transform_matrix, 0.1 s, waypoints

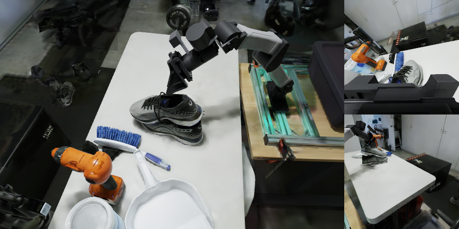R 529 248 206, 81 23 -55, 1 -93 -38, 50. Camera 503 759 768, 2 -58 -81, -100 -5 1
matrix: 0.593 0.006 0.805 0.529 -0.301 -0.926 0.228 0.248 0.747 -0.377 -0.547 0.206; gripper: 0.050

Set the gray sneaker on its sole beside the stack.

matrix: 0.621 0.026 0.783 0.532 -0.269 -0.932 0.245 0.248 0.736 -0.362 -0.572 0.188; gripper: 0.049
